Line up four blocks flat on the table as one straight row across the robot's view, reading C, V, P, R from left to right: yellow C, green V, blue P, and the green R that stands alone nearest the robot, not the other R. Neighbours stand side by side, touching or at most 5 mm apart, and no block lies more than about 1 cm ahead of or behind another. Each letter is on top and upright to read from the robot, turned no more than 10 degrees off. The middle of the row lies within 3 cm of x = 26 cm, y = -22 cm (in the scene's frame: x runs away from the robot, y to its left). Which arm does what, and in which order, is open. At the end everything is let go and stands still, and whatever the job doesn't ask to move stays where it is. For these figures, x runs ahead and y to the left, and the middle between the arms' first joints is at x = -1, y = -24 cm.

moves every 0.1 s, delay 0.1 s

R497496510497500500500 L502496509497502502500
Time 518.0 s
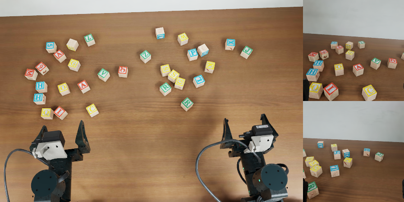C569 R562682308490509599599499510096 L438682304489513598599495512096

R493492519495499499500 L505493518493503504500
R488497535487498498500 L509497534484506507500
R484493547485498498500 L512493545481509510500
R480495559480498497482 L515496556477513512483
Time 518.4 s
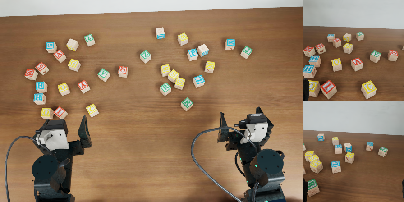C569 R559684317488525596599498513096 L440686313492532595600501508096

R477498564478498496482 L518499561474516513483
R476496568479498496471 L521499565474520512475
R476493570480497497479 L524499567475522511483
R475493571481497497474 L525499569477524509485
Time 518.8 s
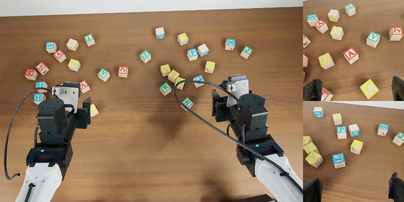C569 R552690338488558580599498517059 L444692331500566575599512490063

R473495571481496497483 L525502569478526507493
R471498571481496497489 L524511566478527505500
R471501571480496497500 L525519563478527503500
R470510568480495498500 L522529547481525500500
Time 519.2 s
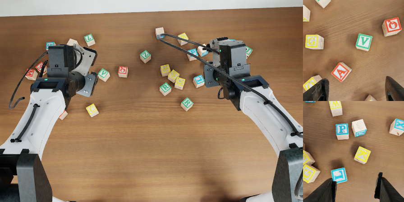C569 R546695359492582557598497519039 L449699351509589545593509464056

R470517566481495498500 L518536534484523498500
R475529550483495498500 L513531518491516498500
R480536536487495499500 L509525513498511497500
R486532519493495500500 L507510508502506497500
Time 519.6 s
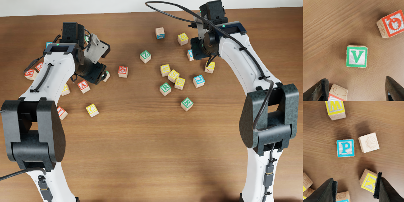C569 R540706375494594533598498522039 L452712357515595527585501448056

R489524511499496501500 L506502507503504497500
R491509506501496502500 L505501504501503498500
R491502505502497502500 L504501503501502498500
R492502502500497501500 L504501503501502498500
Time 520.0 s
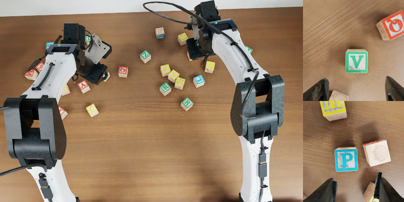C569 R539712378494595531597499523039 L453712358516594529584502447056

R493502501500497501500 L504501503500502498500
R493502502500497501500 L504502502
R493502502500497501500 L503501503
R494502502 L502499503
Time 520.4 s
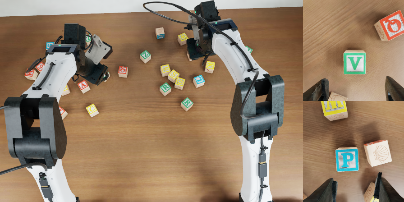C569 R539712378493595531597499523039 L453713358517594528584501445056

R495499502 L501496504
R496497503 L501496503
R498496503 L500498502
R500498502
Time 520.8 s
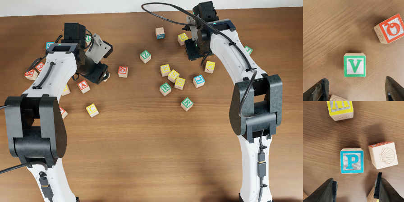C569 R538712378492595531597500525039 L454713359518594529584501445056

hold
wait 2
R499506503500499500500
R497511506501497500500
R496518507500497500500
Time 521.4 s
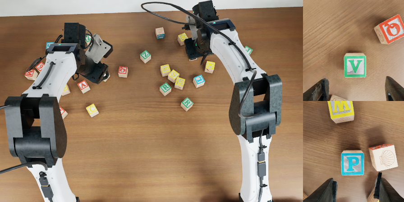C569 R537714379492595532596500526039 L454712359518594529584501445056

R496523506
R496522505
R497520504
R498514502499499500500
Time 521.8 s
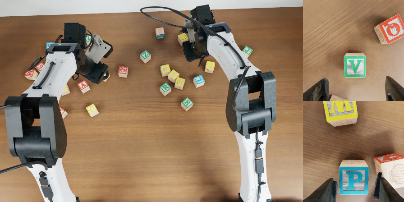C569 R536721381491595531596500528039 L454713359518594529584501445056

R499512499
R499506499
R499502499
hold
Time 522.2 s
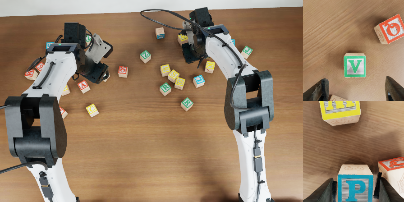C569 R536724381491595530596500528039 L454713359518594529584501445056

hold
R499501499500500500477
R499501499500500499477
R500502499499500499487
R500502499499500499487
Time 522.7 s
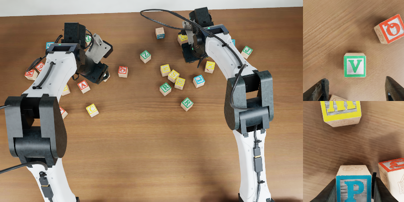C569 R536723381491595530596500529029 L454713359518594529584501445056

R501501499499500500487
R501488500501500500490 L501505502500499500500
R501475500503500500490 L501511504499498499500
R501462501505500501490 L502519506
R501450501507500501490 L503523508499499499500
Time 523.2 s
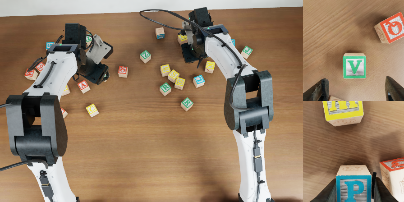C569 R536723380491595529596500529029 L454716359518595527584500445056

R497445486506503501490 L503522507
R493444471504506501490 L504520506499499500500
R484452451502508501490 L504513506500499500490
R478463440501510501490 L503508505501500500490
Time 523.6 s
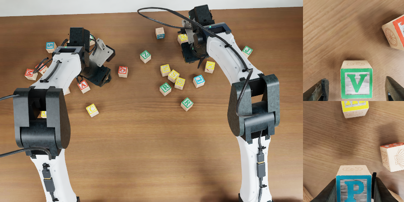C569 R533712372491595530596501528029 L455724360518595524583498445051

R476473434501511500490 L501502505502500500495
R477478433502513500490 L500500505
R479481433503514500490 L500499504
R481484434504515501490 L500499504
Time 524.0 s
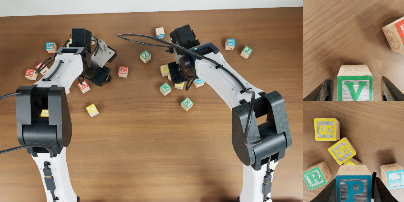C569 R521709348493596527597500524029 L455724361518595525583498445047

R482487435505516501490 L500499504
R482491435505516501490 L500500504
R482497437506516501490 L500500502
R483501438506516502490
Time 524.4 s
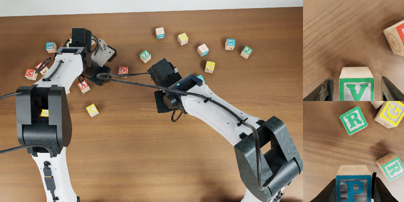C569 R511709324495596528598499517029 L455724362518595526583499445047

R489515449505516501490
R495526460505515500490
R502525480504513500490
R507521492503510499490
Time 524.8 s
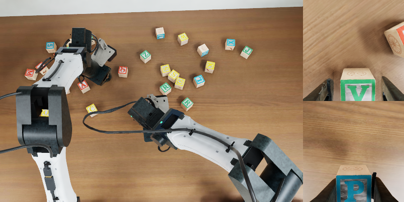C569 R505717308496595531599500510029 L455724362518595526583499445047

R507518501502507498490
R507517501501505497490
R506513501501503497490
R505509501501502497490
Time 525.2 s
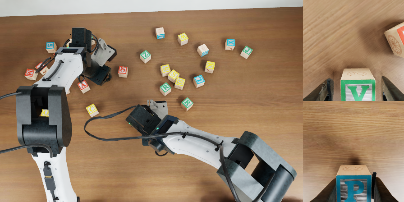C569 R504722308498595531600500507029 L455724362518595526583499445047

R506505501502502497490
R506502502502502498490
R505499502502502499490
R505499502502502499490
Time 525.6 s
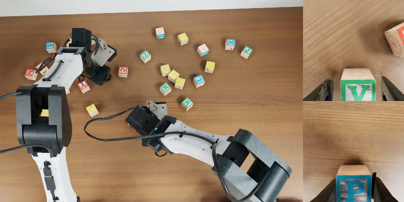C569 R505723308499595530600499507029 L455724362518595526583499445047

R505499502502502499490
R506499503503502499490
R505499502502502499490
R506499501
R504498501
R503499500
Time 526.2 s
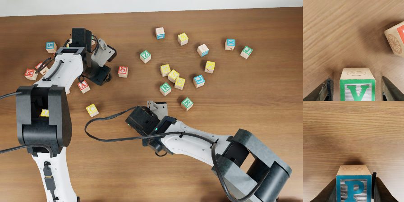C569 R505723308500595532600498506029 L455724362518595526583499445047

R502498500
R502498500
R501498500
R501498500
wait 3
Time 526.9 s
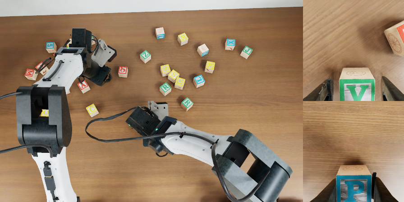C569 R506723308500595532600498506029 L455724361518595526583499445047

R499498501
R499498501
hold
hold
hold
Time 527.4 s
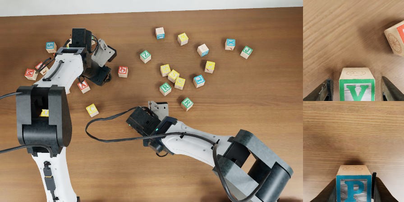C569 R506723308500595532600498506029 L455724361518595526583499445047

hold
R499500500500500500522 L500499501500500500469
R499500500500500500522 L500499501500500500469
R499500500500500500514 L500499501500500500485
L500499501500500500487
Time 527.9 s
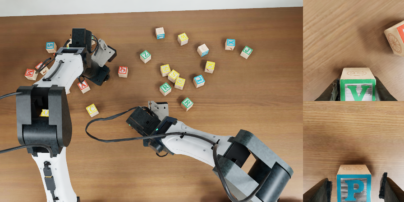C569 R506723308500595532600498506050 L455724361518595526583499445029

L500499501500500500487
L500499501500500500487
R499489501502500502500 L500487501502500500490
R498479502503500504500 L500474502504500500490
R498467502505500506500 L500462502506500500490
R498463502506500507500 L500450504509500500490
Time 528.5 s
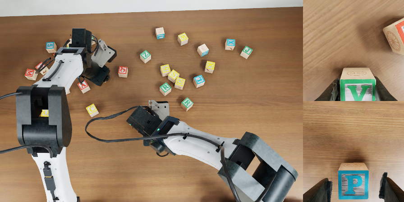C569 R506718308497594534600501505050 L455723360518595525583499445029

R506460511503493504500 L506449491506495500490
R514459521500485501500 L512456475501491501490
R523465534499475499500 L524468457498485501490
R527471540500466500500 L532477449498480500490
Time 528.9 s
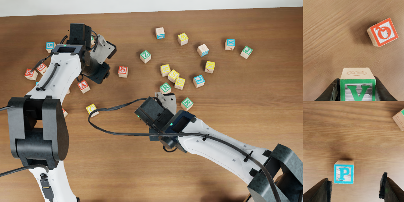C569 R512705314494594535599503511050 L459710354516595528586501449029

R532489539500459498506 L534483444499476500490
R533502536501455497506 L533485446501472499490
R526512530502456498500 L531489447502470499490
R521521524503459499500 L530492448503468498490
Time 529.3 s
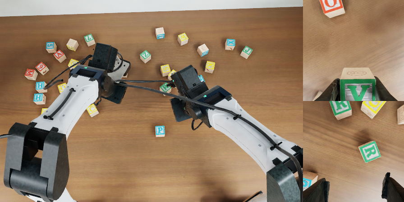C569 R528703328486593533591499540055 L474707333510596527594500466029

R508529511501469499500 L531497449505468497490
R500535500498478498500 L531500450506468496490
R495528494496485499500 L526506456506471496490
R494520493496490500500 L522511463507474496490
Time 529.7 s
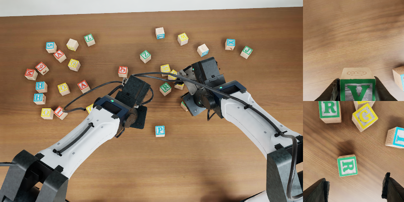C569 R531708332481593532580496559055 L487709314505595531599499488029

R494514494497493501500 L511514480506479497490
R495513495497495502500 L503515492504484498490
R495512495496496502500 L496509501503489499490
R495512495496497502500 L493507501502493501490
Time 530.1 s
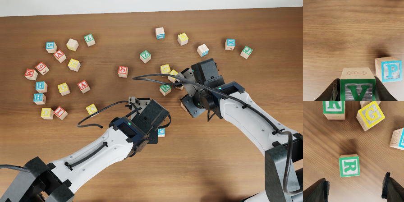C569 R531709332480593531578496562055 L492713309504593536600495503029

R496510496497497501500 L494506500501496502490
R498507497 L495504500
R499503499 L495504500
L495504500
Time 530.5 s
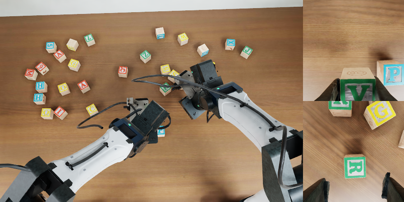C569 R530711331478593528577499564055 L491713309502593537600495506029

L496504500
L498502500
hold
hold
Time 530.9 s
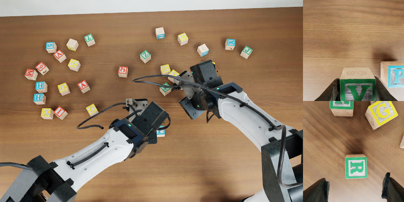C569 R530712331478593528577499564055 L490714309501593537600497506029

hold
hold
R501506502499498500500 L501505499499501500490
R502513503499496499500 L503510499498501501490
R502521504498496499500 L504518499497501502490
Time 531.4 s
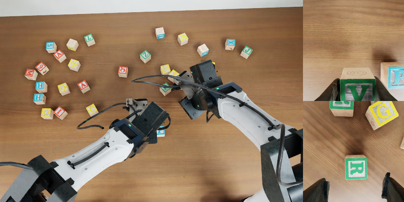C569 R530714331478594527576499565055 L491715309500593537600497506029

R501525504497496499500 L506522499496500502490
R499525502497497499500 L506521499497500502490
R497523501497498499500 L507518500497500502490
R498516501498499500491 L507511501
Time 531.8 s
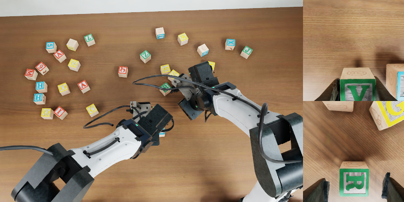C569 R530722333478595524574500568055 L492723308497595533600501506029

R500511501498500500491 L507506503
R500505501499500500495 L508500505
L506500504
L506500504
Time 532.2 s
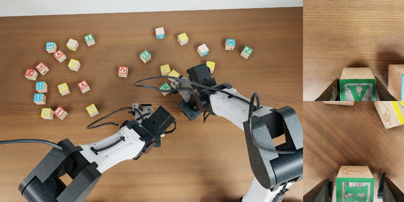C569 R530725332479595522573501568047 L492725308496594533600502506029

R499499502 L506500504
R499499502 L506500504
R499499502 L506500504
R499499501 L504500502
R499498501 L504500501
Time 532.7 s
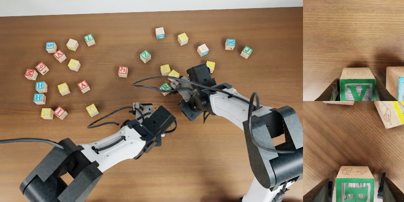C569 R529725332479595522573501568047 L493725309496594533600502506029

R500498501 L503500501
R500498501 L502500500
R500498501
R500498501
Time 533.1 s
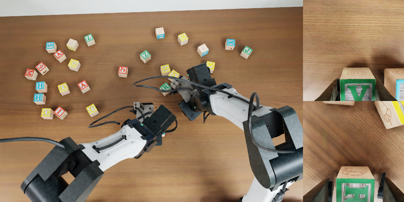C569 R529725332479595522573501568047 L493725309496594533600502506029

R500499501
R500498501501500500469 L501500500499500500514
R500498501501500500469 L501500500499500500510
R500499501500500500486 L501499500500500500507
R500499501500500500488 L501495502
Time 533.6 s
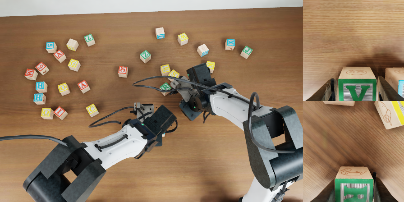C569 R529725332478595522573501568029 L494726308496595531600502506040

R500499501500500500488 L501495502
R500499501500500500488 L501495502
R500488502502500501490 L501485502503500498500
R499477503504500502490 L501475503505500496500
R499464503507500503490 L502463504507500494500
R498453505510500504490 L502458503508500493500
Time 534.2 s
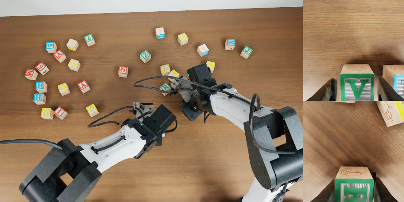C569 R530722332478595523573501568029 L494721309499594534600499506040

R492449501509492503490 L489461506503508497500
R487451496507483501490 L477464510498515501500
R481460486505473499490 L463471516495526504500
R478467477505467499490 L456476521495534505500
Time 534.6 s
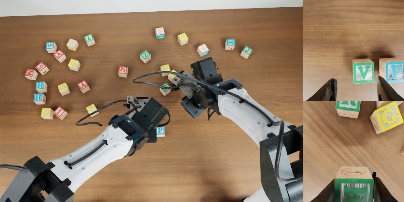C569 R529709331475594524566498575029 L487709311502595532600499499040

R476480466504462499490 L453487519494542504511
R477489461502461499490 L455495517494547503511
R478497459502460500490 L456497516497549500511
R479504457501460500490 L458498517500551498505
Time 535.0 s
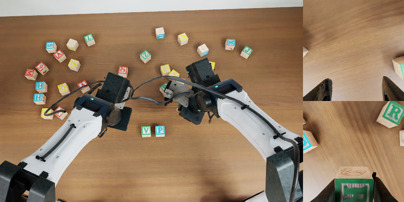C569 R522705321470594514534497594029 L469706318507597524594501466053

R482515460500464501490 L456502517504550497500
R485523463500468501490 L456504518507550496500
R491524474500477501490 L461509517510545496500
R495524482499485501490 L466512517511541496500
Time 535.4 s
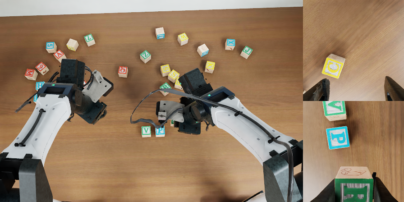C569 R518710312466594505503496600029 L451707324518596521574501433055

R498518488498492500490 L481517511509531497500
R499514488497495499490 L492518509508522497500
R499509489497497499490 L501513504505514497500
R499508490497498500490 L502510498502508497500
